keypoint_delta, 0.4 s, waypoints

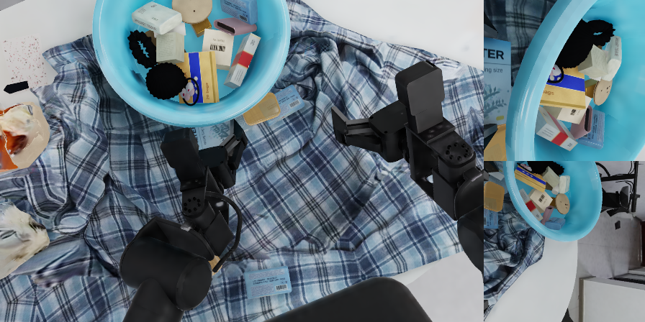R 173 866 276, -39 59 71, 88 3 47, 107. L -55 1059 267, 0 56 83, 95 -27 18, 85. Camera 1093, 0 98 20, 100 0 0

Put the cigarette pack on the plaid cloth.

L508469418491532483494493500
